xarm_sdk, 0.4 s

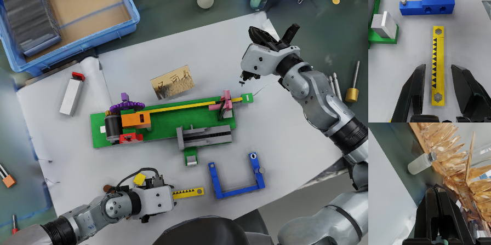R 407 -225 169, 90 23 -36, 43 -49 76, 0. L 135 42 28, -11 -70 -70, -99 15 1, 30. Camera 155 4 824, 17 -5 -98, -30 -95 0
right.set_servo_cartesian([406.9, -224.6, 169.3, 115.3, -32.6, 90.2])
right.set_gripper_position(0)
left.set_servo_cartesian([134.7, 41.8, 27.6, 179.5, -45.3, -98.0])
left.set_gripper_position(317)

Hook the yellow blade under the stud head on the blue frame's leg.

right.set_servo_cartesian([407.1, -224.5, 169.4, 115.3, -32.6, 90.1])
left.set_servo_cartesian([133.9, 36.6, 22.4, 179.5, -45.3, -97.9])
left.set_gripper_position(322)
